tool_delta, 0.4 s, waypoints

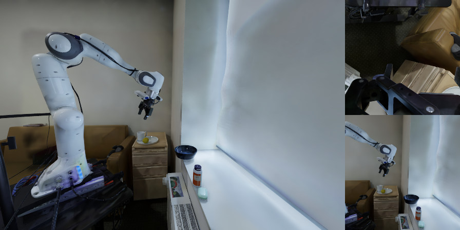R -231 131 836, -42 91 3, -65 -32 69, 88. Camera 702, 0 13 99, 100 -2 0

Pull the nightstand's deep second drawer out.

R406564598449506483500
